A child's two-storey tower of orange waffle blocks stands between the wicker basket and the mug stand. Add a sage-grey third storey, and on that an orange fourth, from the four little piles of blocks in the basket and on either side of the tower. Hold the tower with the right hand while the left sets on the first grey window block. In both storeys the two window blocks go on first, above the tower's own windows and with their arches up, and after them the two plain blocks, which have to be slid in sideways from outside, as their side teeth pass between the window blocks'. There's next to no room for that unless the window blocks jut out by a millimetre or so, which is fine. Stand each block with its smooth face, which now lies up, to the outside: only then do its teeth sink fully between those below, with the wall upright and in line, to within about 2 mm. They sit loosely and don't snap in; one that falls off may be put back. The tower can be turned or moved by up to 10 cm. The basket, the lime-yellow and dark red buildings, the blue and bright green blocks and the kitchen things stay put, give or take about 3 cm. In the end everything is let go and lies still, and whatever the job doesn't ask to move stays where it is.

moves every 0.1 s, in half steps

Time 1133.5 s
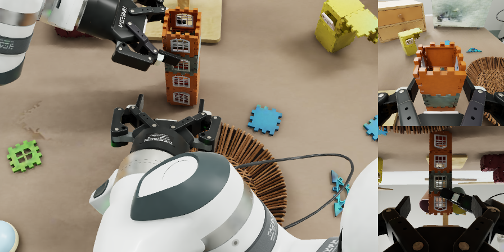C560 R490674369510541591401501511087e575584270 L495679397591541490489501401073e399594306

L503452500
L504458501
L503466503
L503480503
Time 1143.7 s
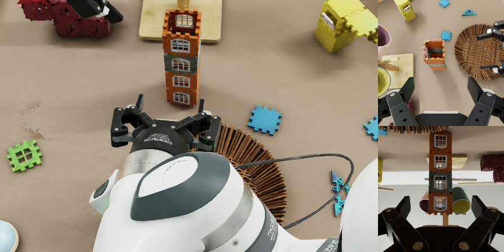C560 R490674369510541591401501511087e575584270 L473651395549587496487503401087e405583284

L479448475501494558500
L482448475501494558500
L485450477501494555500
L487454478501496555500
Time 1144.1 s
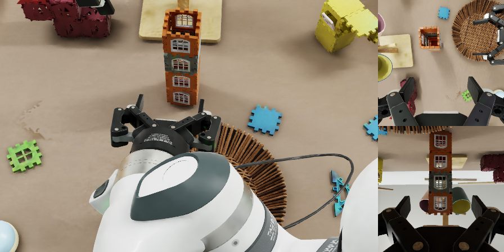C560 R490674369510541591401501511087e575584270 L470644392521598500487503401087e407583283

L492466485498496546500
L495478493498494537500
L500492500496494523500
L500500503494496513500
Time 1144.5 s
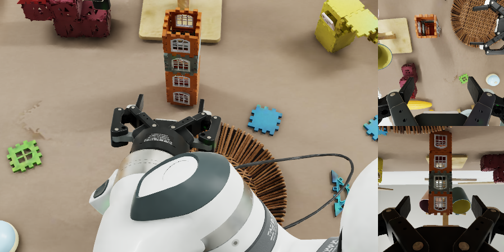C560 R490674369510541591401501511087e575584270 L469640390502600502487503401087e409584285

L502504501495496506500
L501502498495496503500
L504500495493496502500
L504500493494496501500
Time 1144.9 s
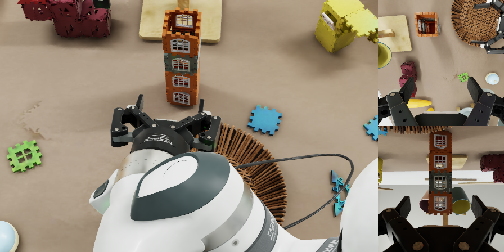C560 R490674369510541591401501511087e575584270 L469640391500600501488501401087e409585287

L504500495
hold
hold
hold
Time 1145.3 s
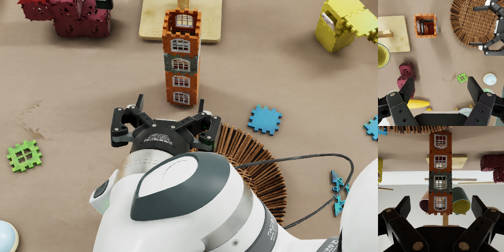C560 R490674369510541591401501511087e575584270 L470640390500600500489500401087e410585288

hold
hold
hold
hold
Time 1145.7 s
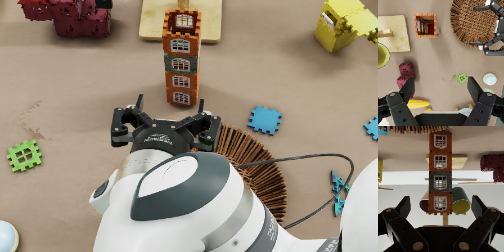C560 R490674369510541591401501511087e575584270 L469640390500600500489500401087e409585289

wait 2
L501506498500502497500
L502510501499502492500
L505526504498502480500
L508540506497502466500
L508558512497502453500
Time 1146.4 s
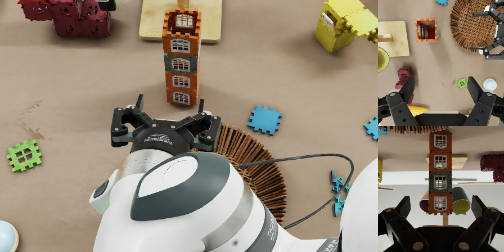C560 R490674369510541591401501511087e575584270 L471643391510599497490498401087e408585289

L504566514498502446500
L500570513499502442500
L497572510500500440500
L497570510502498442500
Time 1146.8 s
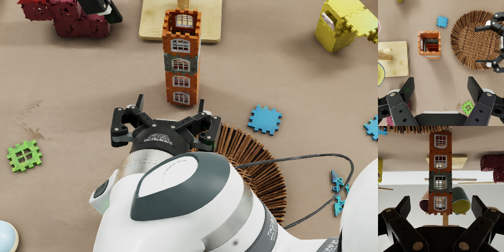C560 R490674369510541591401501511087e575584270 L473653394539592492488496401087e405585288

L497570510502498442500
L497568510503496443489
L497568513503496443489
L497570519501494443490
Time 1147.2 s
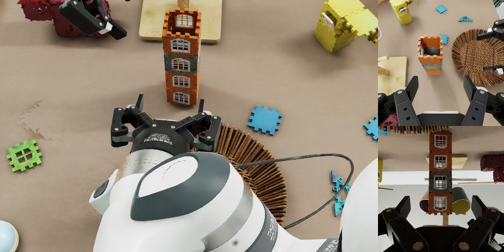C560 R490674369510541591401501511087e575584270 L474662394564576489487497401076e402585289

L499572523501494443500
L500574528501494443500
L501576530501494443500
L500572528501494452500
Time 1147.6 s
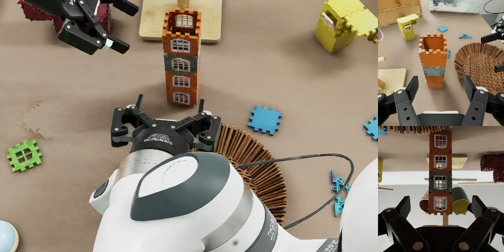C560 R490674369510541591401501511087e575584270 L475672396583554488487498401076e398589297

L498566527499494460500
L503550521502496473500
L506534515501496483500
L517520511503496490500
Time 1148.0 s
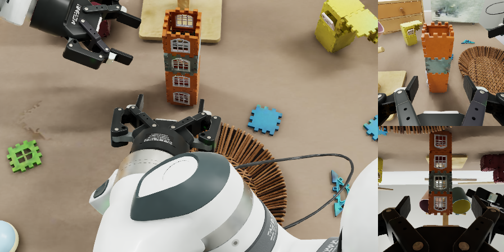C560 R490674369510541591401501511087e575584270 L476681398590542488487498401076e394593304

L526514509504496495500
L536516507504496498500
L543522507503496500500
L548530511504494501500
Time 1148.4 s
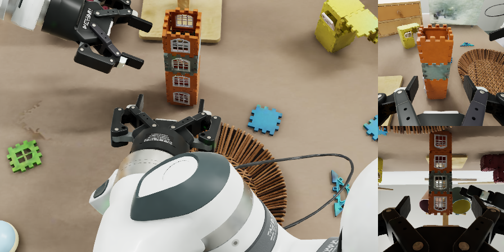C560 R490674369510541591401501511087e575584270 L481681397590540486486498401076e395595306

L551534514504492501500
L551536514504492501500
L549536513504492501500
L544534513504492501500
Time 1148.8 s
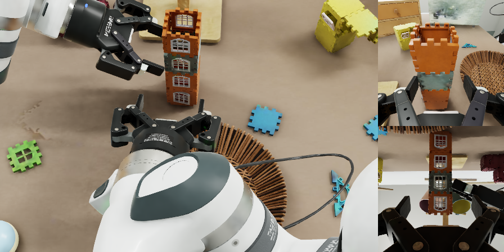C560 R490674369510541591401501511087e575584270 L489685396591540486486498401076e397596308

L540532515504492501500
L528528516504492501500
L520524517506492502500
L510518519506492502500
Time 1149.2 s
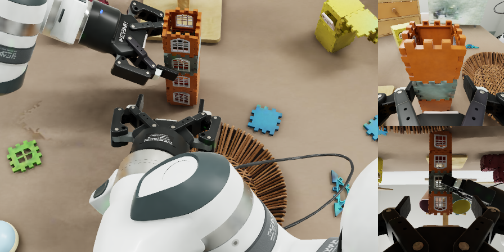C560 R490674369510541591401501511087e575584270 L494687395591540486486498401076e398597310

L503514518506492502500
L500512518504492501500
L499514517504494501500
L499514517504494501500
L497514516505494504500
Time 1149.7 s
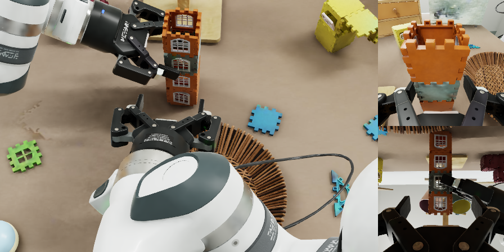C560 R490674369510541591401501511087e575584270 L495687396591540487487499401076e398598310

L498512514503494503500
L498508509
L499506504
L496504502
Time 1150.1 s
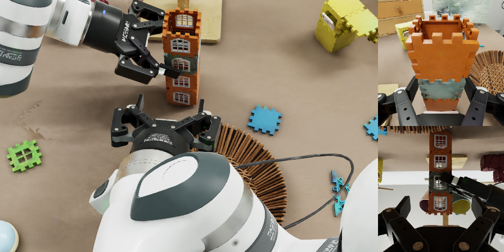C560 R490674369510541591401501511087e575584270 L495689398591540490489500401076e398598311

hold
hold
hold
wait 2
L500498497500500500491
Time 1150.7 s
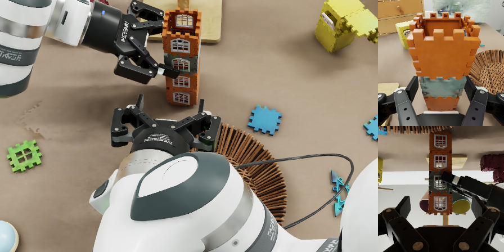C560 R490674369510541591401501511087e575584270 L494689398591541490489500401076e399598311

L500498497500500500491
L500498497500500500485
L500498497500500500493
L500498497500500500493
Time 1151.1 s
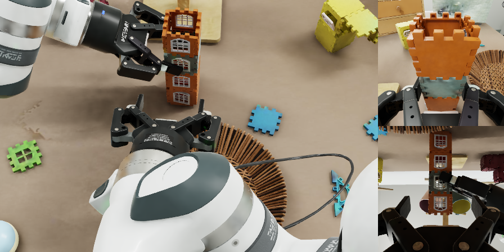C560 R490674369510541591401501511087e575584270 L494689398591541490489500401061e399598311

hold
hold
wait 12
L500500500500500500494
L500500500500500500494
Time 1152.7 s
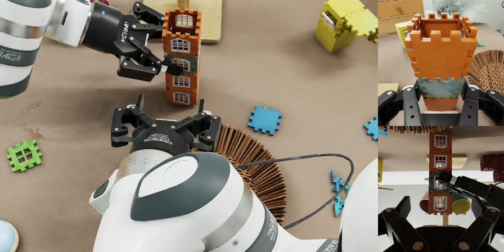C560 R490674369510541591401501511087e575584270 L494689397591541490489500401058e399598310

L500500500500500500495
hold
hold
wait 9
L500500500500500500505
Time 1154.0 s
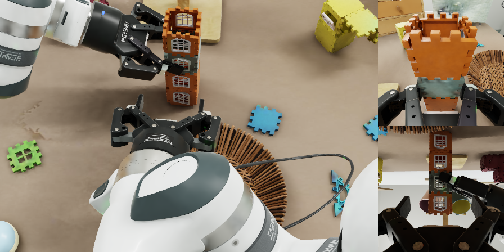C560 R490674369510541591401501511087e575584270 L494689397591541490489500401055e399598310

L500500500500500500505
L500500500500500500505
hold
hold
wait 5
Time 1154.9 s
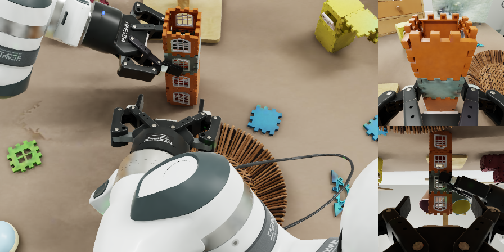C560 R490674369510541591401501511087e575584270 L495689397591541490489500401060e399598310

L500500500500500500514
L500500500500500500514
L500500500500500500514
hold
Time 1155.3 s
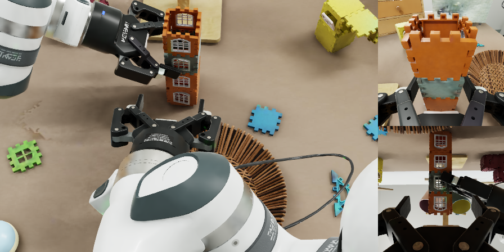C560 R490674369510541591401501511087e575584270 L495689397591541490489500401074e399598310

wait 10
L500496500
L500490500
L500476500
L500462500
L500446500
L501434498
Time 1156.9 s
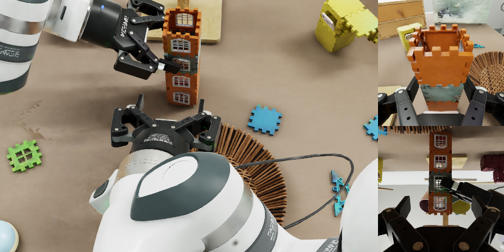C560 R490674369510541591401501511087e575584270 L495685398591541491489502401075e399596308

L503432497
L502434494
L501446496493500499500
L501458496493500499500
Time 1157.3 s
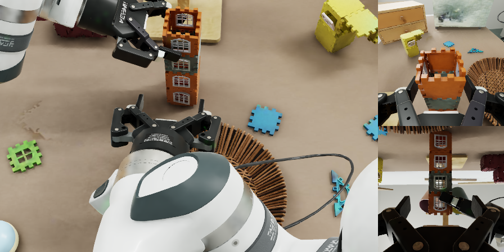C560 R490674369510541591401501511087e575584270 L495677398590542492489503401075e400593304

L500474497493502499500
L501482496494502498500
L500488497493502496500
L500490497493502496500
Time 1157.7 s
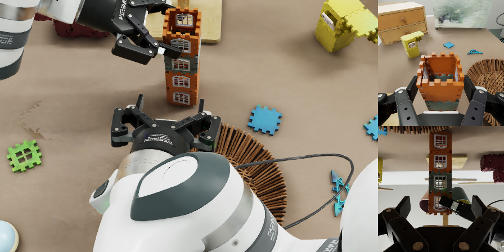C560 R490674369510541591401501511087e575584270 L495675398590542492489503401075e400593303

L500490497493502496500
L501490498494502498500
L500492500
L502494501
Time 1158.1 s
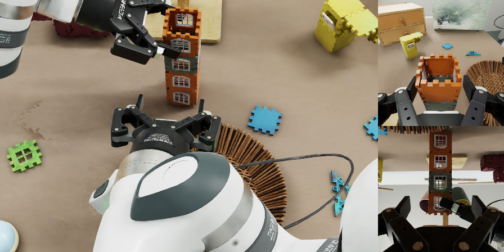C560 R490674369510541591401501511087e575584270 L495674397591541490489501401075e400593303

L500496503
hold
hold
L500504503
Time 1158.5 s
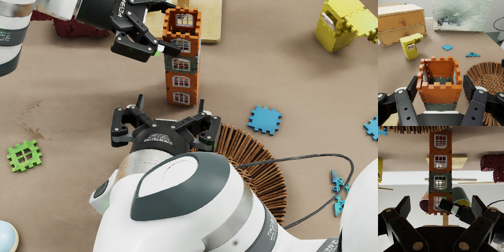C560 R490674369510541591401501511087e575584270 L495673397591540490489500401075e400593303

L499504502
L499504502
L499504502
L502504501
L502504501
hold
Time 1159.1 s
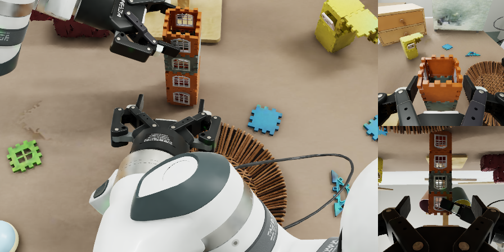C560 R490674369510541591401501511087e575584270 L495674397591541490489500401075e400593304

hold
hold
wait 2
L501500498500500500492
L500500500500500500492
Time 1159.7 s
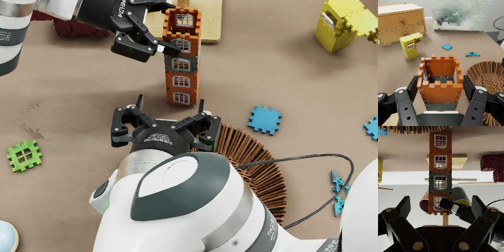C560 R490674369510541591401501511087e575584270 L495674397591541490488500401071e400593304

L500500500500498500492
hold
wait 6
L500500500500500500493
L500500500500500500493
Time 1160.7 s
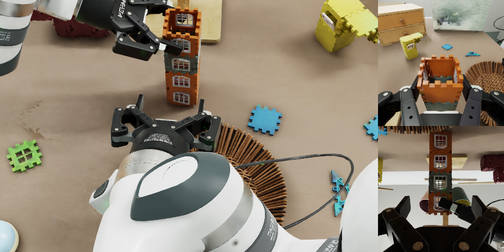C560 R490674369510541591401501511087e575584270 L495674397591541490488500401063e400593304

L500500500500500500494
hold
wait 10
L500500500500500500495
L500500500500500500495
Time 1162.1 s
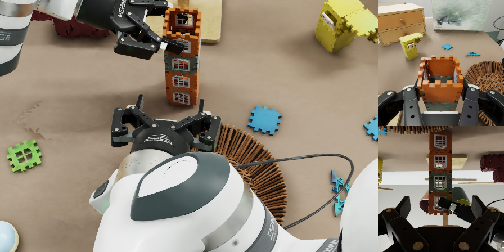C560 R490674369510541591401501511087e575584270 L495674397591541490488500401057e400593304

L500500500500500500495
hold
hold
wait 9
L500500500500500500505
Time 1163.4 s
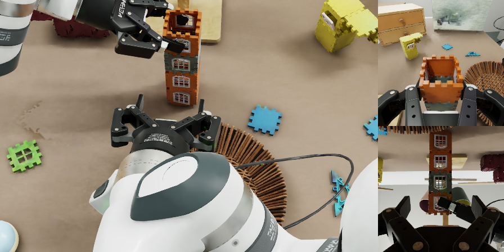C560 R490674369510541591401501511087e575584270 L495674397591541490489500401055e400593304

L500500500500500500505
L500500500500500500505
hold
hold
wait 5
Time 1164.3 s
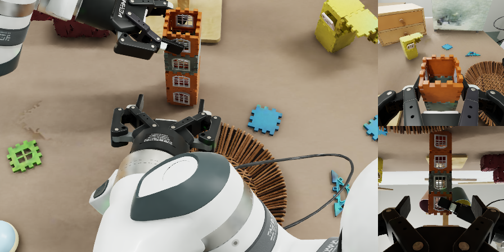C560 R490674369510541591401501511087e575584270 L495674397591541490488500401060e400593304

L500500500500500500515
L500500500500500500515
L500500500500500500515
hold
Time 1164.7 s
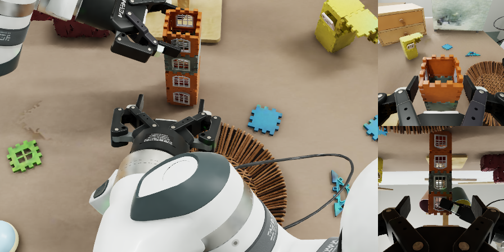C560 R490674369510541591401501511087e575584270 L495674397591541490489500401075e400593304

hold
hold
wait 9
L494498501500500500511
L489494501500500500511
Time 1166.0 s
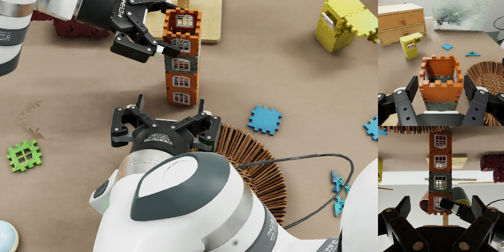C560 R490674369510541591401501511087e575584270 L495674398591541490489500401082e400593304

L472486503500500500510
L456478503
L438468503
L425460503
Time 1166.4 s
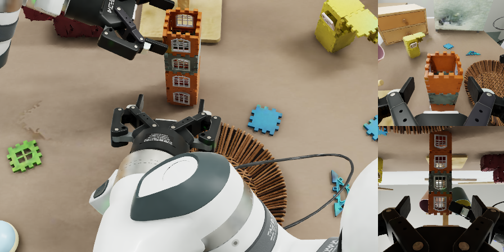C560 R490674369510541591401501511087e575584270 L490672399591540491490500401087e399592303

L423458498501502506500
L426458495501502511500
L441456487501504527500
L451454480501504537500
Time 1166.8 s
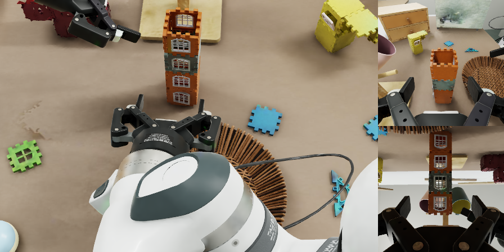C560 R490674369510541591401501511087e575584270 L480667400589546492490501400087e398589298

L466450475503504549500
L473448473504502558500
L477448471507502563500
L479448475507500566500
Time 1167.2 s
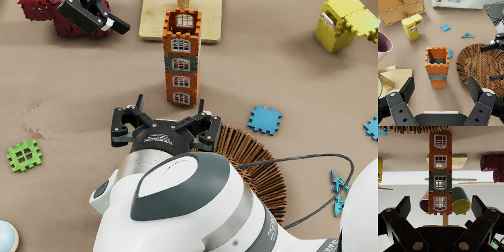C560 R490674369510541591401501511087e575584270 L477659397573568492489500401087e402585289

L475450480507500566500
L474452484507500566500
L473454483506500565500
L474456484506500565500
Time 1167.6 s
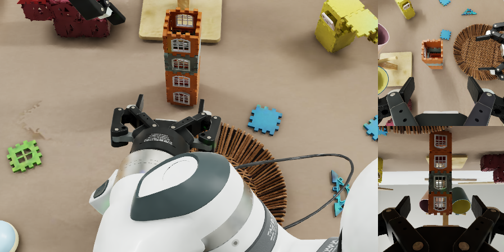C560 R490674369510541591401501511087e575584270 L474651394547588496489501401087e405583283

L474454484505500566500
L476454485503500565500
L478456489504500561500
L481460497504502555500
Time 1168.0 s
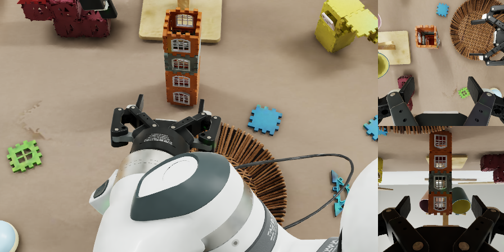C560 R490674369510541591401501511087e575584270 L471643389516599500490501401087e408583282

L486474504501502540500
L491484511500502528500
L493496515497500516500
L493504515497502510500
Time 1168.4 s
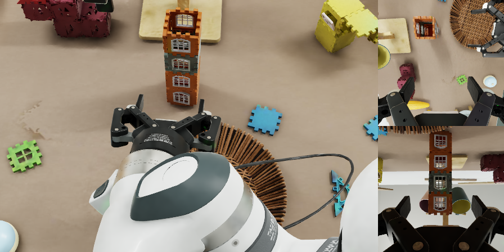C560 R490674369510541591401501511087e575584270 L470639389502600502490502401087e410584284

L494506513495502506500
L495508512496502505500
L498506509496502505500
L498506509496502505500
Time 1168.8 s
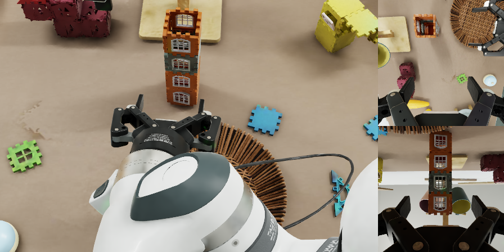C560 R490674369510541591401501511087e575584270 L469640389501600501490501401087e410585286

L499504507
L501504506
L499502504
hold
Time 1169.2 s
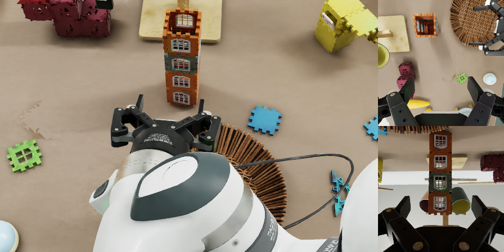C560 R490674369510541591401501511087e575584270 L470640390500600499489499401087e410586289

hold
L497498497
L497498497
L497500497
L497500497
L497500497
L497500497
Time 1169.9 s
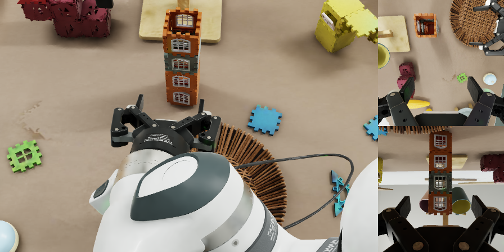C560 R490674369510541591401501511087e575584270 L469640391500600499489499401087e410586289

hold
hold
hold
hold
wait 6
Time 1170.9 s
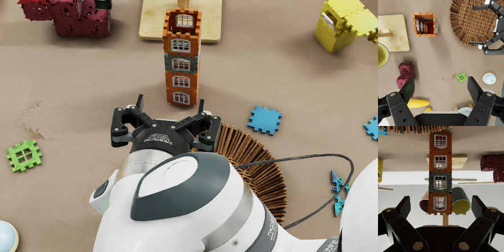C560 R490674369510541591401501511087e575584270 L469640390500600499489499401087e410585288

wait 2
R502498504
R501498508
R503498521500500500489
R503498534500500500490
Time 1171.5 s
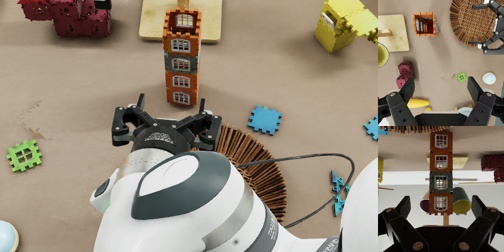C560 R491674370511541591401501511082e575584270 L469640390500600499489499401087e410585288

R503498549500500500490
R498498561
R498500568
R495502571
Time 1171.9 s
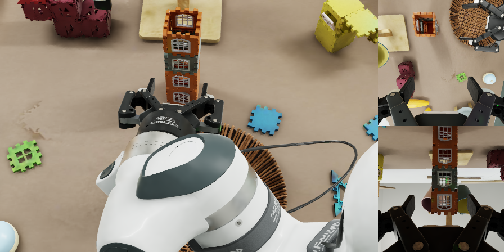C560 R493673376512540591401501513077e575584273 L469640390500600499489499401087e410585288

R494504573
R493504575
R493504575
R493506575
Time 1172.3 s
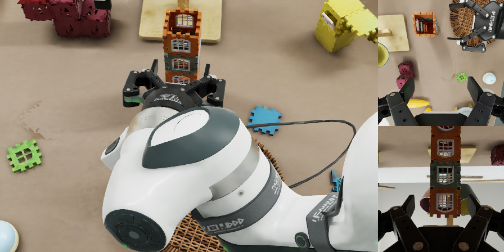C560 R494673385512540591401501513077e576586278 L469640390500600499489499401087e410585288

R491506558
R492506553
R492504550
R492502550
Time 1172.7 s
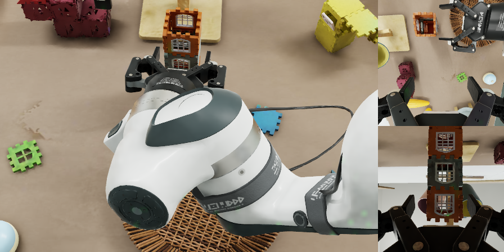C560 R494673391512540591401501513077e576587282 L469640390500600500489499401087e410585288

R492502540
R492504538
R492504535
R493502536
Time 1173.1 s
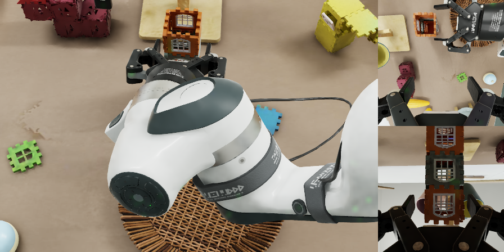C560 R494673394512540591401501513077e576588284 L469640390500600500489500401087e410585288

R493502536
R493504533
R494504532
R493504530
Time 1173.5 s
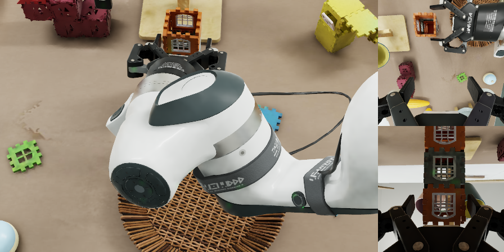C560 R494673397512540591401501513077e576589285 L469640390500600500489500401087e410585288

R494504526
R494502523
R493502520
R493502518
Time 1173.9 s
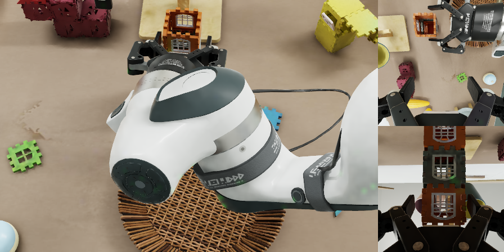C560 R494673398512540591401501513077e576589286 L469640390500600500489500401087e410585288

R493502518
R494504516
R496504515
R497504510
